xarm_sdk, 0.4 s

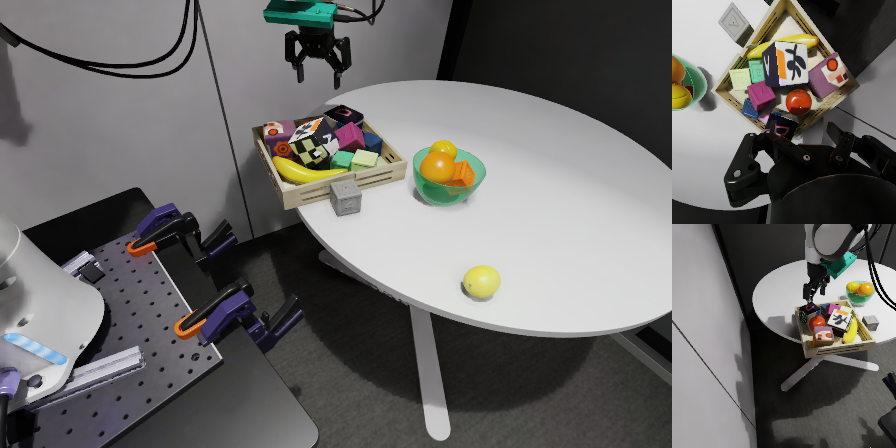R 627 215 167, 1 -3 -100, -43 90 -3, 89. Camera 142 -388 485, 48 52 -71, 75 -66 2
arm.set_servo_cartesian([627.0, 214.9, 166.6, -178.1, -0.1, -154.5])
arm.set_gripper_position(850)

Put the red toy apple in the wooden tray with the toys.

arm.set_servo_cartesian([612.9, 215.4, 164.1, -179.9, 0.2, -154.5])
